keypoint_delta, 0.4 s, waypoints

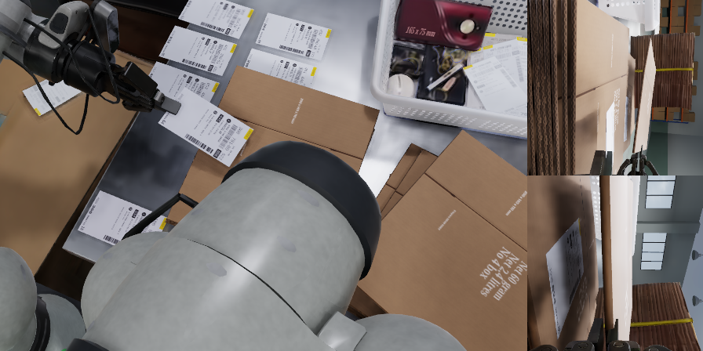R 195 769 83, 78 2 62, 0 -100 3, 7. L -157 739 424, 90 24 -36, 22 -97 -9, 2. Camera 852, -1 92 38, 100 1 0

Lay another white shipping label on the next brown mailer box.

R509492499498495500499509500 L600490454494530502492520503
